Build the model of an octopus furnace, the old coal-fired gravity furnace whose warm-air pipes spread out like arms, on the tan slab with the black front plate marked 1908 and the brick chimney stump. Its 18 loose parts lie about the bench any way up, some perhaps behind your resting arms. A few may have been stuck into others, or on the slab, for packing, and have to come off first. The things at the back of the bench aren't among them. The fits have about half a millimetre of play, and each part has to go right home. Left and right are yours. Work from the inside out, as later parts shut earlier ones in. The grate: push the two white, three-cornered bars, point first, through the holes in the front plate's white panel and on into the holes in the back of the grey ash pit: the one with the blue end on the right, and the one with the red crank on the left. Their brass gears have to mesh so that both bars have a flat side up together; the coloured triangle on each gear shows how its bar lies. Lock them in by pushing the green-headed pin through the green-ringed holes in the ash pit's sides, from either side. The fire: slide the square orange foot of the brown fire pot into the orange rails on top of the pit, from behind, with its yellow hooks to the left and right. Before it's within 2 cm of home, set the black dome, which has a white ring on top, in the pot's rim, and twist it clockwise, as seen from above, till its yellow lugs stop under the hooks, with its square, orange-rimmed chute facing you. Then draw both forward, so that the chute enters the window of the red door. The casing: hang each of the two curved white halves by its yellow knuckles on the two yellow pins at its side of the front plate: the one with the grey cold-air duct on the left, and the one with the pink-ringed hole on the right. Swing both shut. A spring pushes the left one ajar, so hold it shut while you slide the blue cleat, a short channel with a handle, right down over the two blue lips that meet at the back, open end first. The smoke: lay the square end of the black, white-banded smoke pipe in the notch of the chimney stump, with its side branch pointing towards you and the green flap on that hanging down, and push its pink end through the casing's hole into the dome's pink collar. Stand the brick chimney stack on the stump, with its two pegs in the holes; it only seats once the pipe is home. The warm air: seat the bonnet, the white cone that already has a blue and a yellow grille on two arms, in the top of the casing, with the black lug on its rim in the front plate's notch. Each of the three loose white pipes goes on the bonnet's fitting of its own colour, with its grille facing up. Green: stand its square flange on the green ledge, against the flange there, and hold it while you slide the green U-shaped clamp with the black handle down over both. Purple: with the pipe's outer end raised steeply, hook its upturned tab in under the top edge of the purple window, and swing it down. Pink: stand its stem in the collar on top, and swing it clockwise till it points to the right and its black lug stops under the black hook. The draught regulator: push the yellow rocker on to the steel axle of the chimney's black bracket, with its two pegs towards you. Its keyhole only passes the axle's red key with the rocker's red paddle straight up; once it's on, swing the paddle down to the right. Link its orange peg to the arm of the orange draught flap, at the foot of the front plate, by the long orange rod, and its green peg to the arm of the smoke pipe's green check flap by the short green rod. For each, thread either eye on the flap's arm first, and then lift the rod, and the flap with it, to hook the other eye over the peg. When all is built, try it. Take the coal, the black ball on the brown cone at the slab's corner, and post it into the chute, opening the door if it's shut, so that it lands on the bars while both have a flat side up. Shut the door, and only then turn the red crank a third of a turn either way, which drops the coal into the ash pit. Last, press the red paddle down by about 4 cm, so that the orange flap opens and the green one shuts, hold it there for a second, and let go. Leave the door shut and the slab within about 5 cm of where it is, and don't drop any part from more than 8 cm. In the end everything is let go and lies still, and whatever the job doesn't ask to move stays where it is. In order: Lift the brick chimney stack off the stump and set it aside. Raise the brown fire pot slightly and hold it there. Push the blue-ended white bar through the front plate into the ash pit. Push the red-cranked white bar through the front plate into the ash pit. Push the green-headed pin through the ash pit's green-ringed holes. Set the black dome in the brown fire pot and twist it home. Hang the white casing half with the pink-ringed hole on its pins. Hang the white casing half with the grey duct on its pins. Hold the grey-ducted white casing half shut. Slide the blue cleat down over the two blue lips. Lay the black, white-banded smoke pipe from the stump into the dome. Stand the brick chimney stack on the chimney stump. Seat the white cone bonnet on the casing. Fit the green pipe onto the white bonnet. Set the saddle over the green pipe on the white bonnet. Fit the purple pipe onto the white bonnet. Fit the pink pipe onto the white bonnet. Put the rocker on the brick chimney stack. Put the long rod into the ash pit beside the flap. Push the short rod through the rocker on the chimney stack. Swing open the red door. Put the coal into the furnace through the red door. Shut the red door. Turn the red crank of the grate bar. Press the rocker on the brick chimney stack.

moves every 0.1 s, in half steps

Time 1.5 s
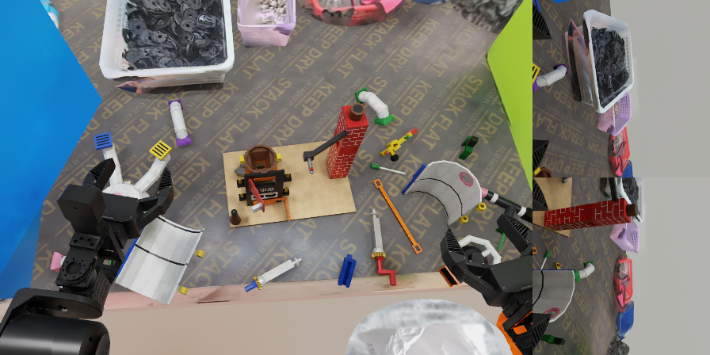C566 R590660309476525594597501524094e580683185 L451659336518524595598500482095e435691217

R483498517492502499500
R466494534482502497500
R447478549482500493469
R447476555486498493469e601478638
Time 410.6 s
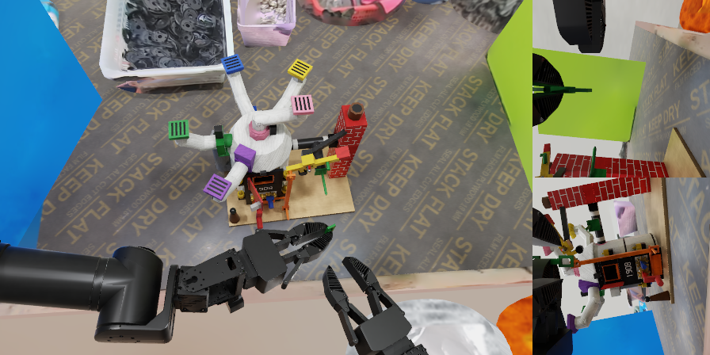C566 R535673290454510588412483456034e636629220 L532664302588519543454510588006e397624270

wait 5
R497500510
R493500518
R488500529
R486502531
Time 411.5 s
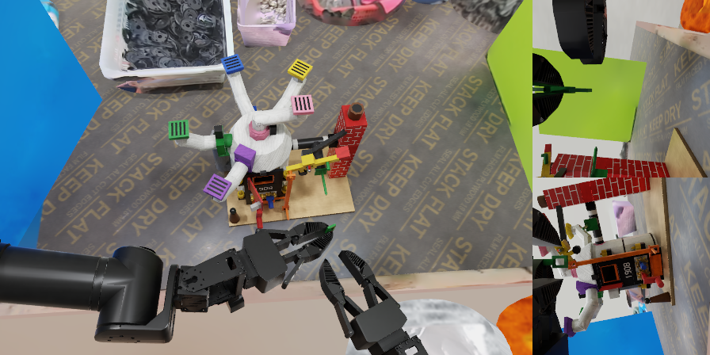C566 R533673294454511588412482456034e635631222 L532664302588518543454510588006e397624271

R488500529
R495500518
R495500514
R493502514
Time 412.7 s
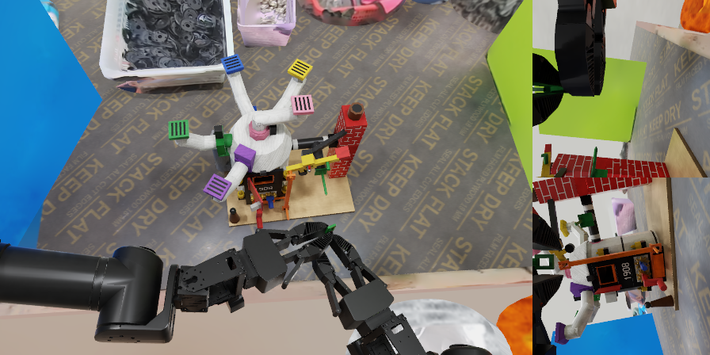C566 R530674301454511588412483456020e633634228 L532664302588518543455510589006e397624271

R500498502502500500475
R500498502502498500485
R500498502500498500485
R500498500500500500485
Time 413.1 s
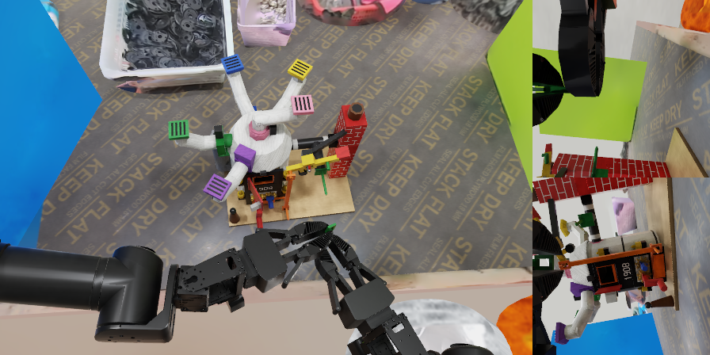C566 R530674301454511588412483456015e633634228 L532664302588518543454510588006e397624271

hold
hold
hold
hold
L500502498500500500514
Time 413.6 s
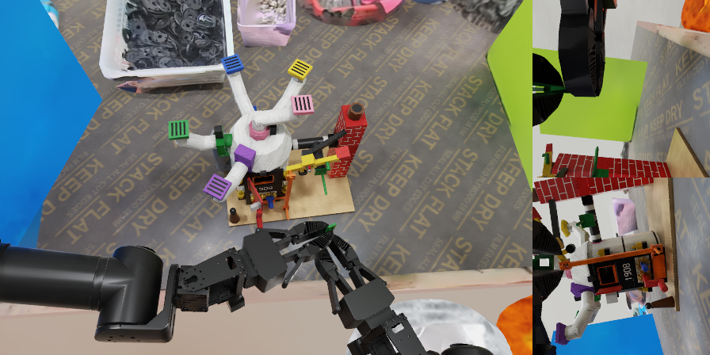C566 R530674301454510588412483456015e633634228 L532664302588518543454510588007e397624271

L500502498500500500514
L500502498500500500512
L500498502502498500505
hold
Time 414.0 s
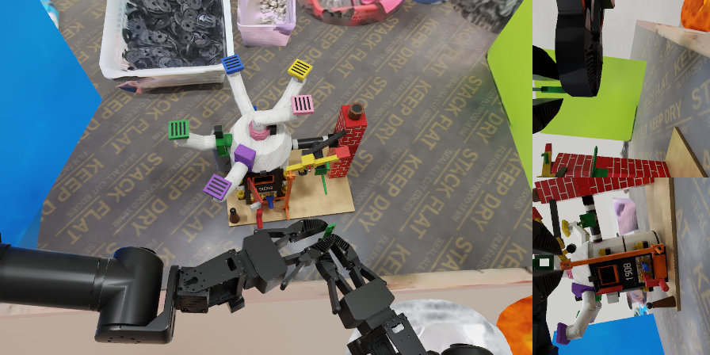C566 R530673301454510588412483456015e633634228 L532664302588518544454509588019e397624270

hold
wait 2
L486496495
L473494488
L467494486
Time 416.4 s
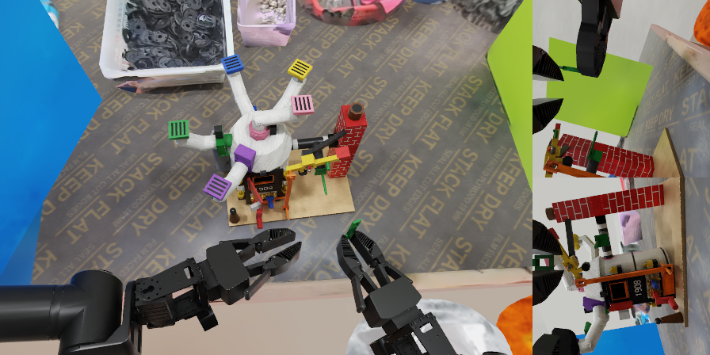C566 R541668302456511589411485458015e636624219 L518664298589514544454527584019e385625256

R557468520508514496490 L477518515477494481500
R562474532511522491490 L471526520471492480500
R540482524508516494490 L479520513481494487500
R522498529509518491490 L479518513481494487516
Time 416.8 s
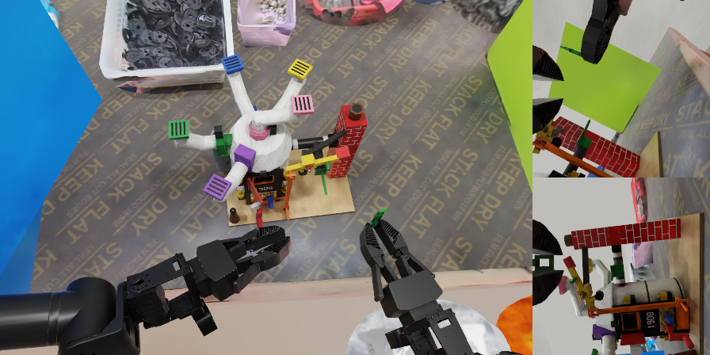C566 R551665306468508594405491469015e636622217 L514667301589511545455545577020e383628253

R516508539511524487490 L475520516473494480516
R491524545513526487490 L469526520469490478512
R471536542513526487490 L469528520469490478505
R446540527508514494490 L473524518473492480500
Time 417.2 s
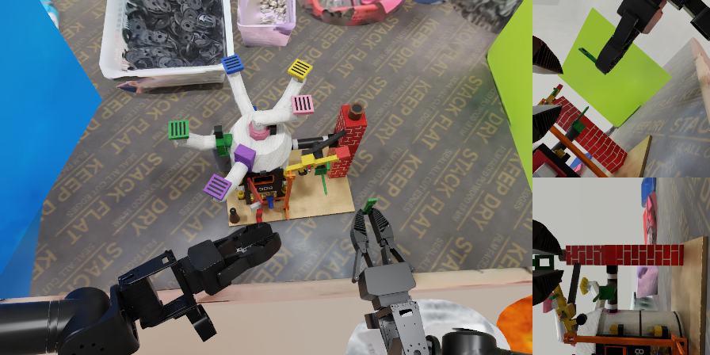C566 R548671314486502599401502485015e632635231 L509671304587506548461567563033e382631250

R441540516504508498490 L475522516477494483500
R449534511502506498490e460570539 L479518513481494485500
R454528529e462558530 L477516515481494485500
R463524548502504500490 L477516515477494483500
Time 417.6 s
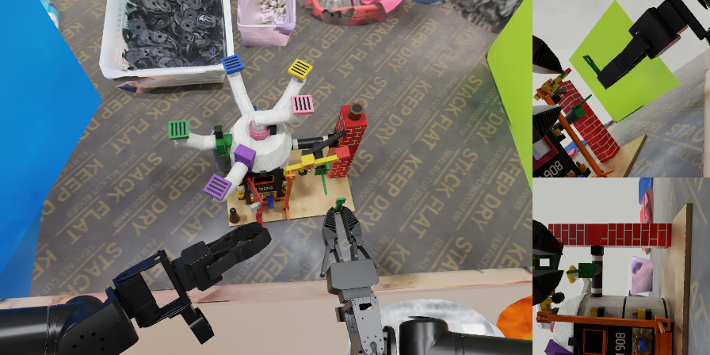C566 R537678318488501599401503488015e624648241 L504674307586504550468581550034e382632248

R469516548 L479514515481494487500
R486506525 L479518515479494483500
R499498510 L473520518473492480500
R504498504 L469524520471492478500
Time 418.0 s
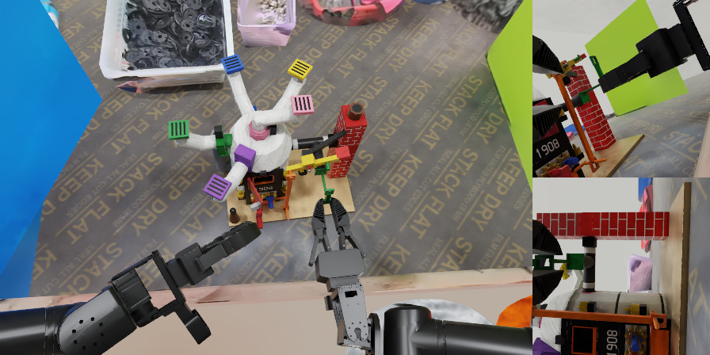C566 R534679323489501599401503489015e620652244 L500678309584501554478592533034e381633247

R504496504 L469522520471492478500
R502496504 L481516513483494489500
R502496504 L485512511485496489500
L483512513481496485500
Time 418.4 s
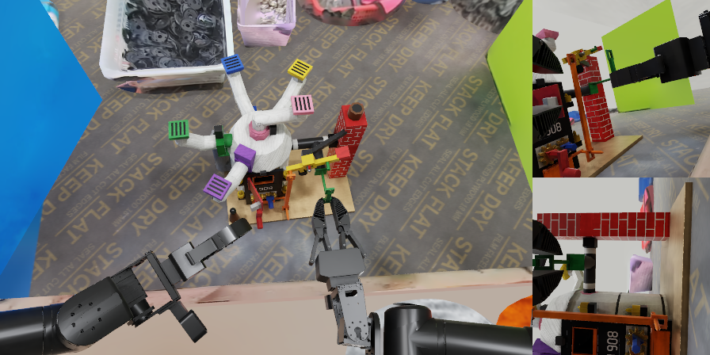C566 R534679323489501599401504489015e620651245 L496681312583500557488598517034e381633246

L479514515483494487500
L487508509492496493500
L490508507492498495500e500494506
L491506509490496493500e500494506
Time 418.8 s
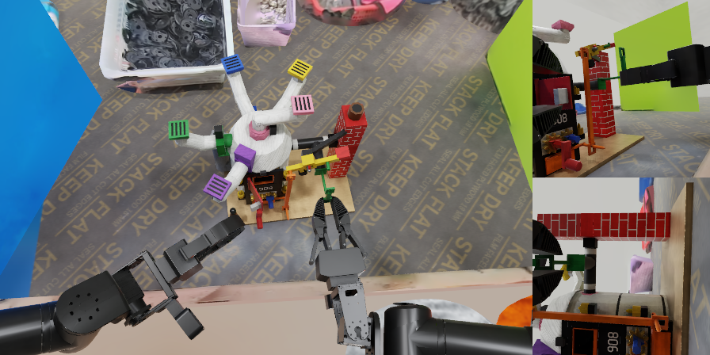C566 R534679323489501599401503489015e620651245 L493683314581500559494599509034e381633246

L491508509492498493500
L492508504492498493500
L490510507490498495500
L490506507490498495500
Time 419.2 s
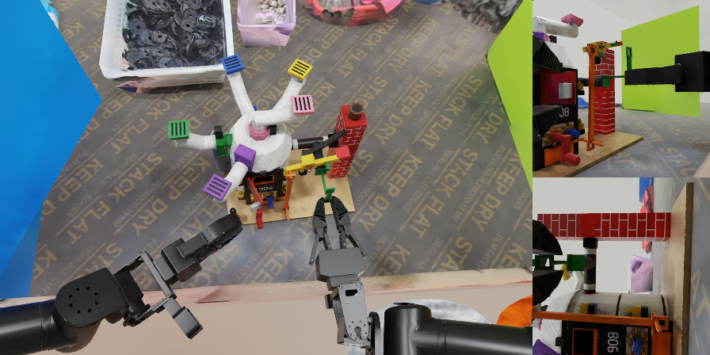C566 R534679323490500599401503490015e620651245 L492684314580500560499600501034e381633246

L491504509496498496500
L494500506
hold
hold
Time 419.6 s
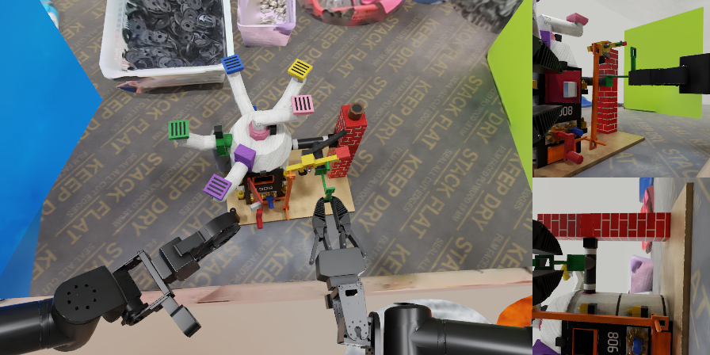C566 R534679323490500599401503490015e620651245 L491685315580500560500600500034e381633246

hold
R500500504
R501500508
R497498514
R493498520
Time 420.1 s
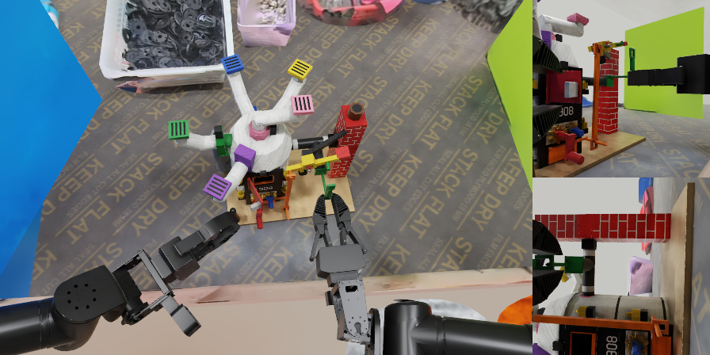C566 R534679325490501599401503490015e620651245 L491685315580500560500600500034e381633246

R493498522
R495500522
R497500514
R496498504
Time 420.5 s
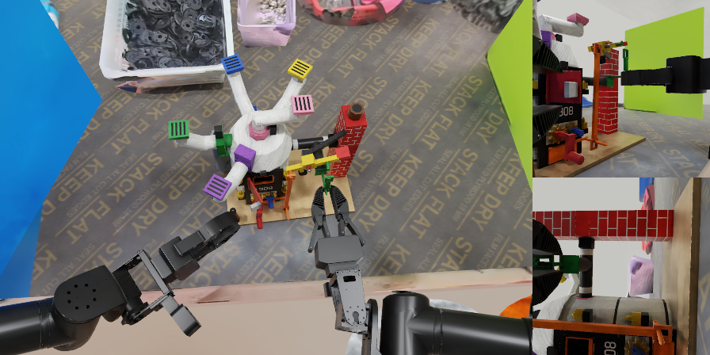C566 R534679329490500599401504490015e619651247 L491685315580500560500600500034e381633246

R496488500
R496476498
R498468498
R498468498
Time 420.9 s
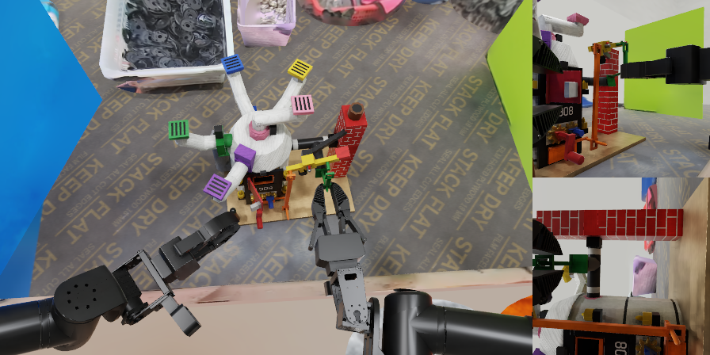C566 R534676329490501599401504490015e620650247 L491685315580500560500600500034e381633246

R498480500
R498492500
hold
hold
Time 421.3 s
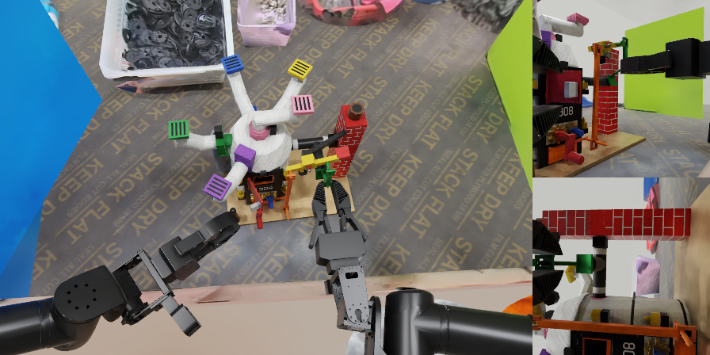C566 R534673329490500599401503490015e620649247 L491685315580500560500600500034e381633246

R498500498502498498490
hold
hold
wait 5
R500500506
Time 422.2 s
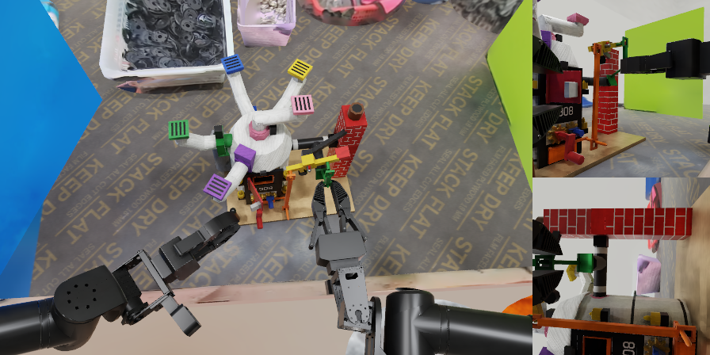C566 R534673329489500599401504489015e620649247 L491685315580500560500600500034e381633246

R499500512
R499498514
R497496514
R497496514
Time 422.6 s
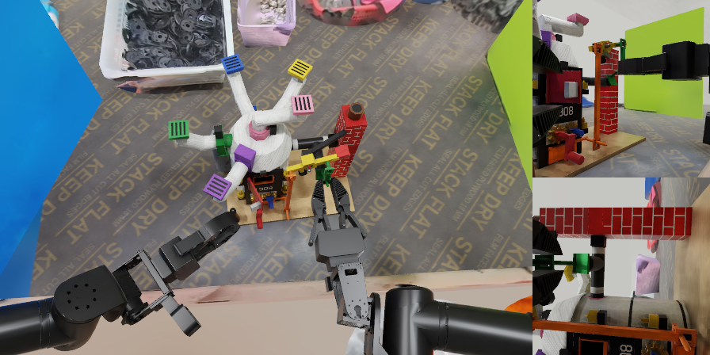C566 R533674331489500599401505489015e620649248 L491685315580500560500600500034e381633246

R497496516
R499496512
R499496508
R498496504
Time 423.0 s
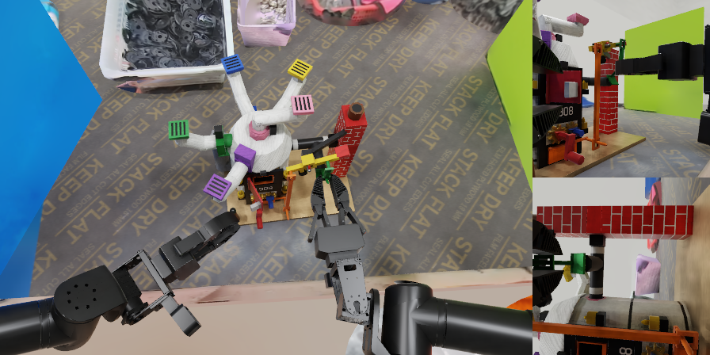C566 R533673332489500599401505489016e619649248 L491685315580500560500600500034e381633246

R498496504
R500496504
R500496504
R500496504
R500496504
R500496504
R500496504
R500496504
R500496504
R500498496
R501498492
R501500488
R501502486
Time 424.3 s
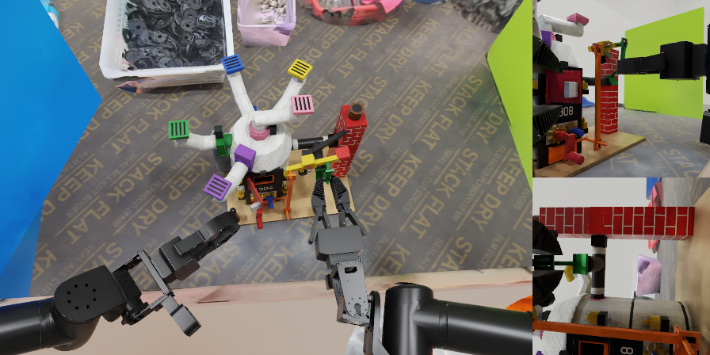C566 R534673331489499599401505489015e620649248 L491685315580500560500600500034e381633246

R501502490
R502502494
hold
R498500496492500501490
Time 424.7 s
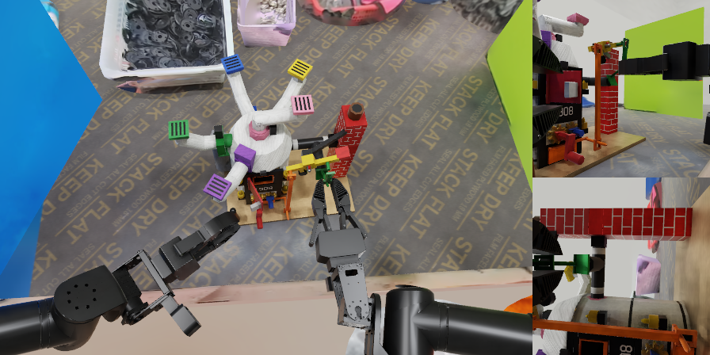C566 R534674330489501599401505489015e620649248 L491685315580500560500600500034e381633246

R500498494486502501490
R500488496484502501490
R498486496484502501490
R498486498494500500490
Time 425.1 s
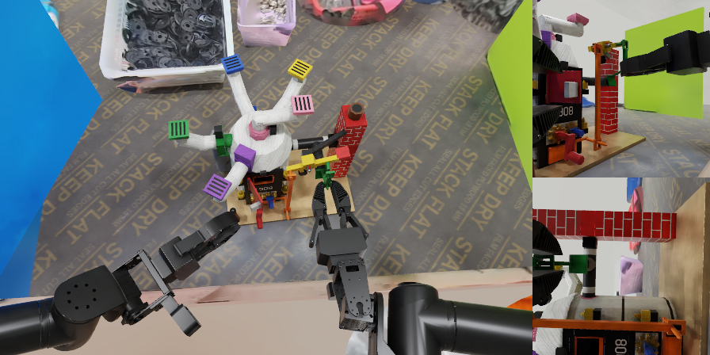C566 R534674329490512599401504490015e621646248 L491685315580500560500600500034e381633246

R498488500
R500496500
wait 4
R498498506
R499498512
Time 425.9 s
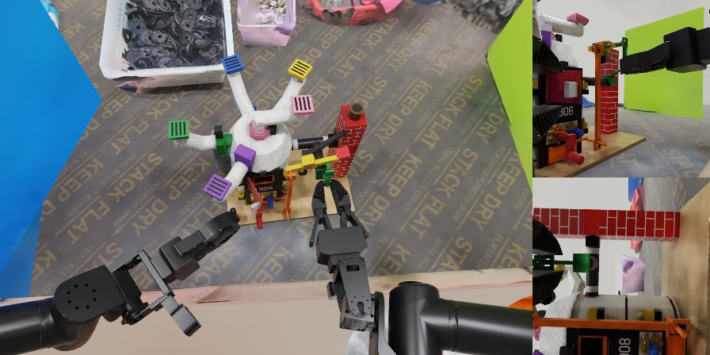C566 R534673329490512599401504489015e621646248 L491685315580500560500600500034e381633246

R499498514
R499498514
R499500514498500500490
R499500514
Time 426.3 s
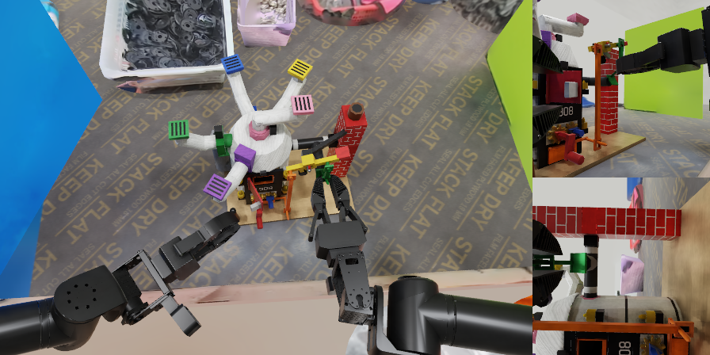C566 R533673332490513599401503489015e621646249 L491685315580500560500600500034e381633246

R499498510
R500500504
hold
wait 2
R500504502
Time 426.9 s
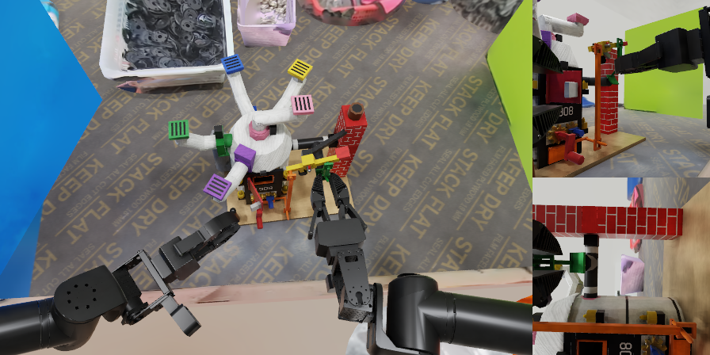C566 R533673332490513599401504489015e621646250 L491685315580500560500600500034e381633246

R500510502
R500514500
R500516498500500498490
R500512498
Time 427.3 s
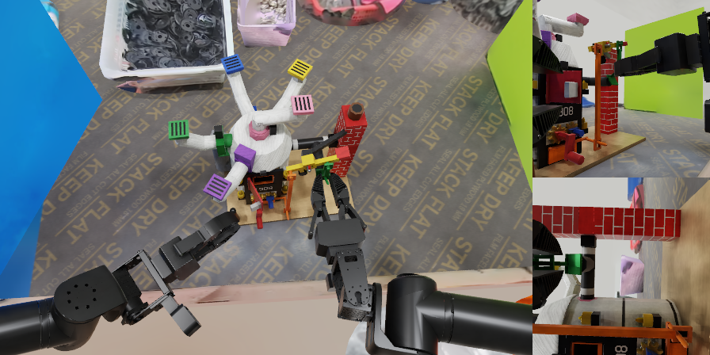C566 R533675333490512599401504489015e620646250 L491685315580500560500600500034e381633246

R500508498
R500506498
R500506498
R498504498
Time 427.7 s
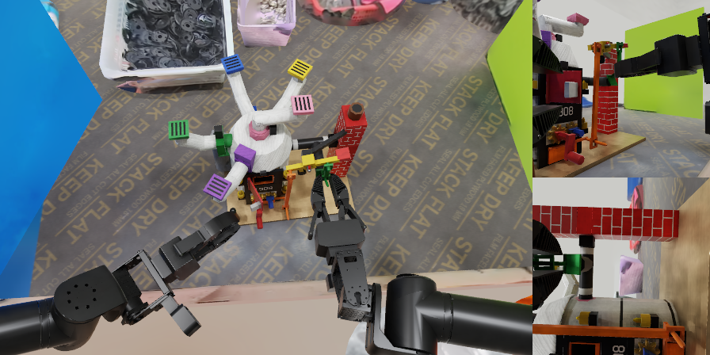C566 R533675333490512599401504489015e620646250 L491685315580500560500600500034e381633246

hold
hold
R500500500500500500516
R500500500500500500516
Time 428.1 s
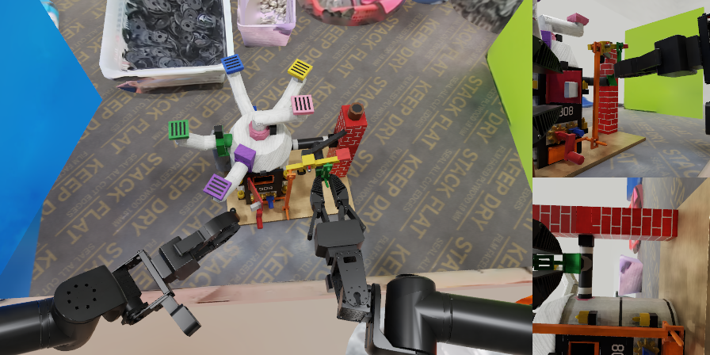C566 R533675333490512599401504489016e620647250 L491685315580500560500600500034e381633246

R500500500500500500514
R500500500500500500506
hold
hold
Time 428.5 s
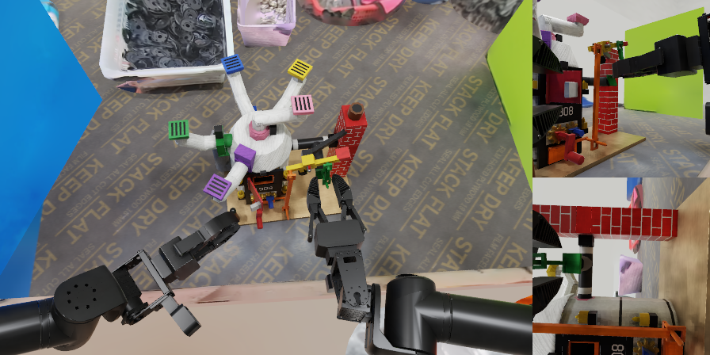C566 R533675333490512599401504489030e620647249 L491685315580500560500600500034e381633246

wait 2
R501498490
R503498480
R502498474
R502498476
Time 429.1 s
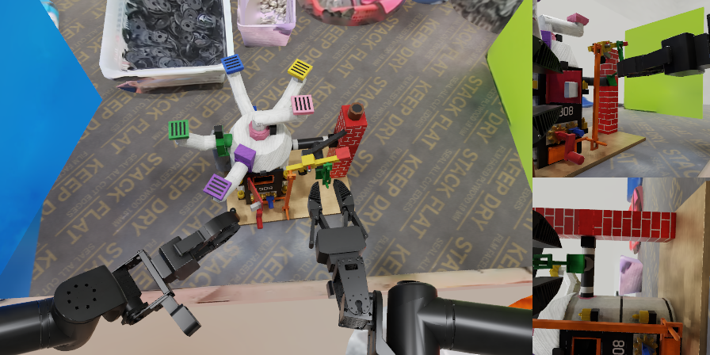C566 R534675329490512599401505489030e621646248 L491685315580500560500600500034e381633246

R503498480
R501498484
R501498486
R501498486
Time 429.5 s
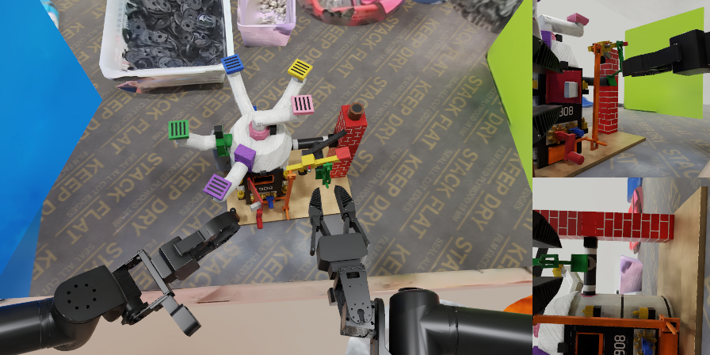C566 R534675326490512599401505489030e622646247 L491685315580500560500600500034e381633246

R501498486
R501498486
R501498490
R502498496
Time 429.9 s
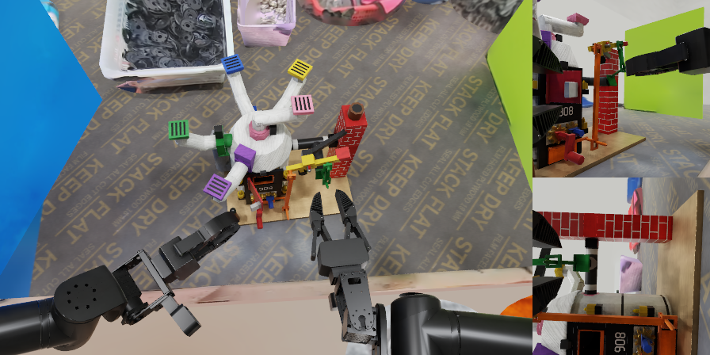C566 R534675324490512599401505489030e622646246 L491685315580500560500600500034e381633246

hold
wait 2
L508500505
L517500511
L523500519
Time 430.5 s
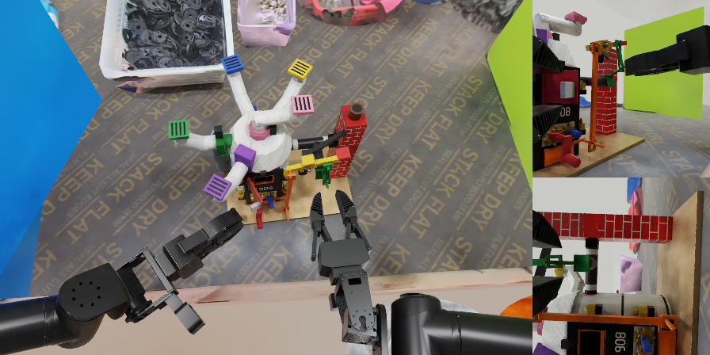C566 R534674324490512599401505489030e622646246 L493685316580500560500600500034e382634248

L523500521
L519500519
L511500511
L509502509
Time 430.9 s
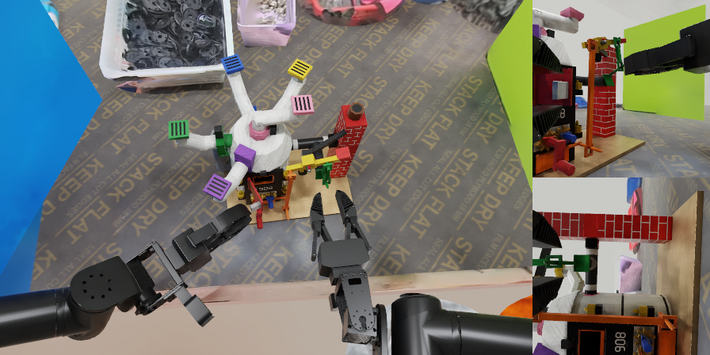C566 R534674324490512599401504489030e623646246 L496684319580500560500600500034e384635251

L511502509
L511500511
L511500511
L511500511
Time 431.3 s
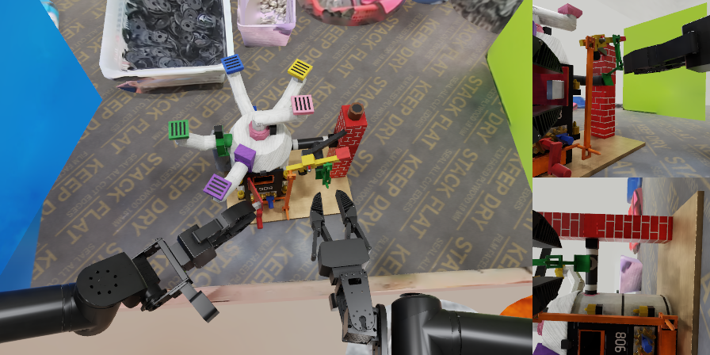C566 R534674324490512599401504489030e623646246 L499685321580500560500600500034e386635254

L509500509
L504500506500500500482
L500500504500500500482
L500500502500500500485
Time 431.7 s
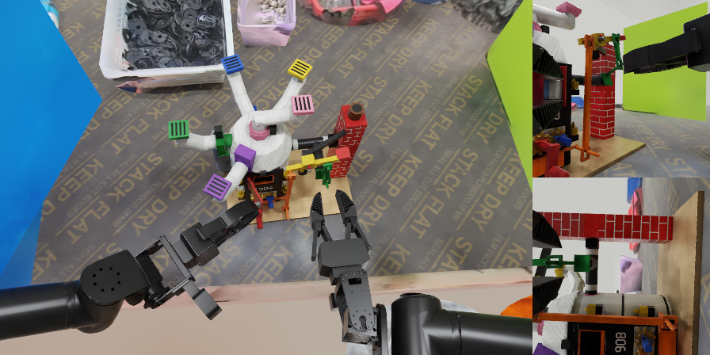C566 R534674324490512599401504489030e623646246 L500685322580500560500600500021e387636255

L500500500500500500494
L500500500500498500495
L500500502500498500495
L500500500500500500495
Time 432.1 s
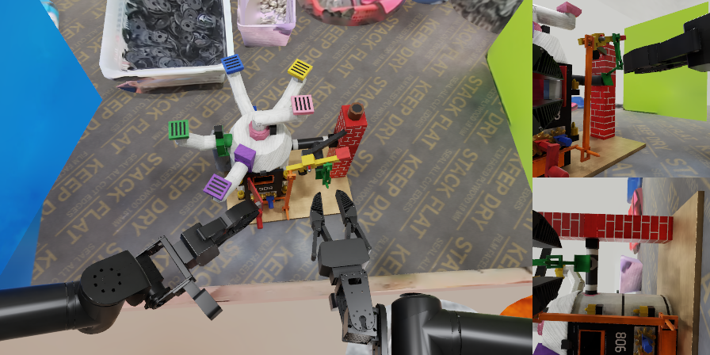C566 R534674324490512599401504489030e623646246 L500685322580500560500600500021e387636255

L500500500500500500505
hold
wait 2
L496500500500508500500
L492500499500516500500
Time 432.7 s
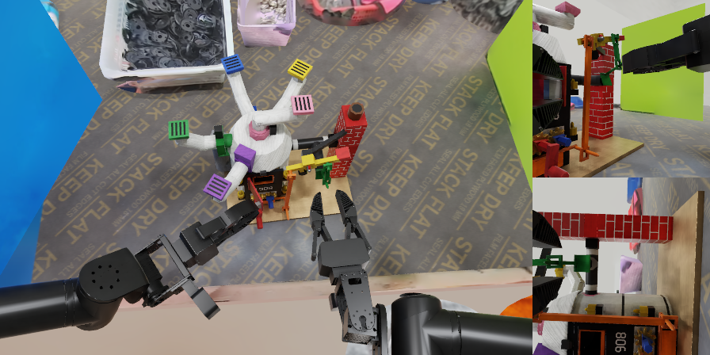C566 R534674324490512599401504489030e623646246 L500685322582500557501600500021e387635255

L488500499500526500500
L484500499500534502500
L482500501500536502500
L484500501502536500500
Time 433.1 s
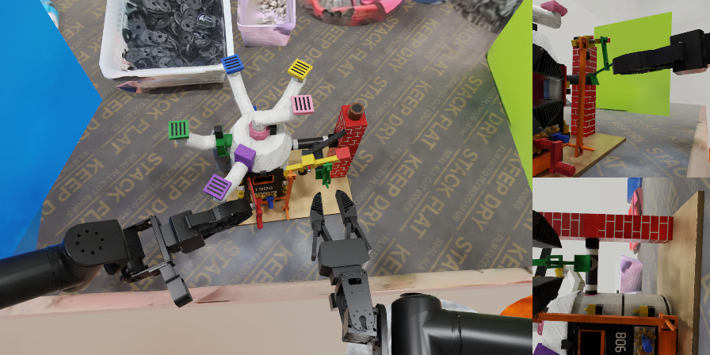C566 R534674324490512599401504489030e623646246 L497685321593500537500600499021e388631259

L484500503502536500500
L484500503500536502500
L486500505500534502500
L486500505500532500500
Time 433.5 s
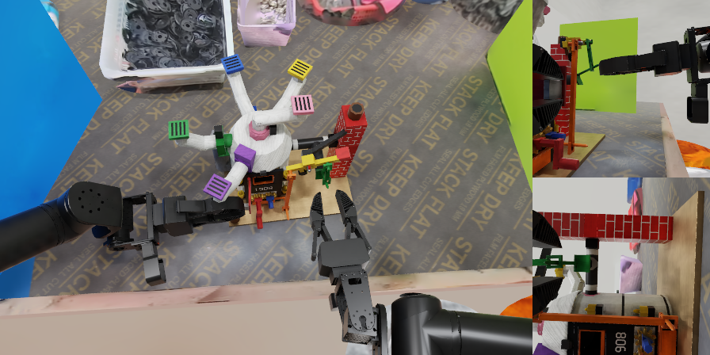C566 R534674324490512599401504489030e623646246 L494685322599500513500600500021e396629268

L490500505500522500500
L490500505500522500500
L488500505500528500500
L492500504500522502500
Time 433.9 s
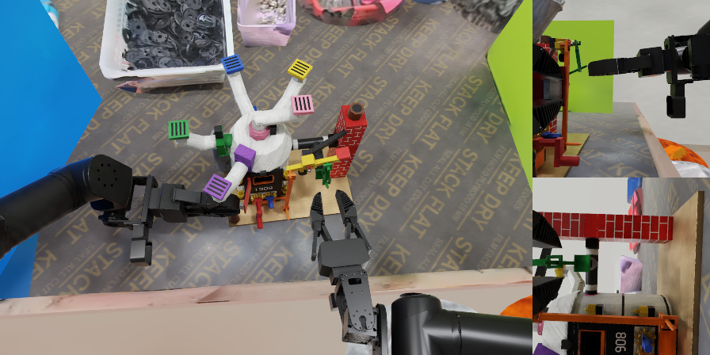C566 R534674324490512599401504489030e623646246 L492685322600500495500600500021e405630276

L496500502500508502500
hold
hold
hold
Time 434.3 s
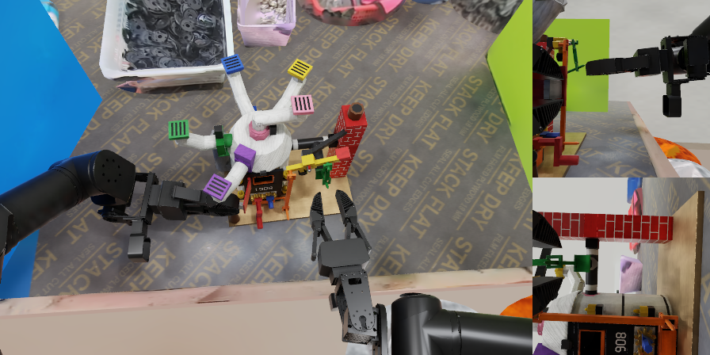C566 R534674324490512599401504489030e623646246 L492685322600500493500600500021e408630277

L498500502500500500514
L498500502500500500512
L500502500500500500509
hold
